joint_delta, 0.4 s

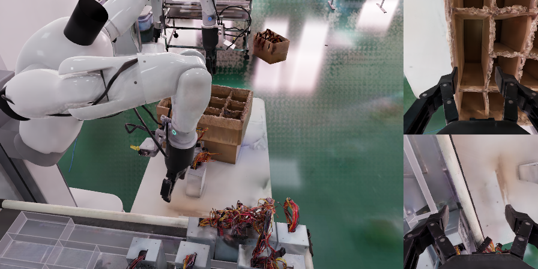R joints 147 -68 -118 52 -52 -99 -52, 360 -201 349, -18 11 -98, 24 97 7, 84. L joints -161 38 155 -42 50 87 -62, 367 506 356, 7 1 -100, -12 -99 -1, 56. Camera 541 -732 1029, -14 75 -64, 98 18 0

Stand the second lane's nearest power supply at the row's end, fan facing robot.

R521514404461527497364501
